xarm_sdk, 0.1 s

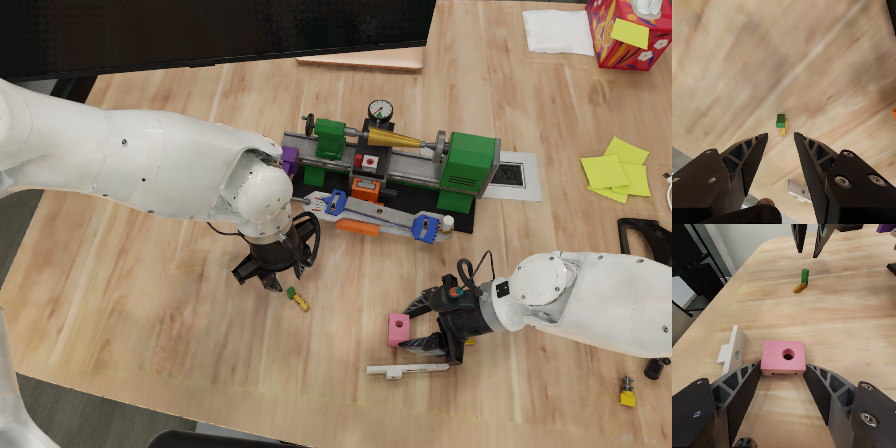R 308 -112 17, -12 70 -70, 99 4 -13, 47. L 348 98 73, -13 -14 -98, 72 -69 0, 34. Camera 81 -15 802, 47 6 -88, 13 -99 0
right.set_servo_cartesian([307.6, -111.8, 17.1, -169.5, -44.6, 85.0])
right.set_gripper_position(499)
left.set_servo_cartesian([348.4, 98.4, 72.9, 179.8, 11.2, 46.2])
left.set_gripper_position(358)

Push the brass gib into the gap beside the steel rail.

right.set_servo_cartesian([307.4, -111.6, 17.1, -169.6, -44.6, 85.0])
right.set_gripper_position(11)
left.set_servo_cartesian([349.6, 102.5, 56.9, 180.2, 15.3, 46.9])
left.set_gripper_position(319)
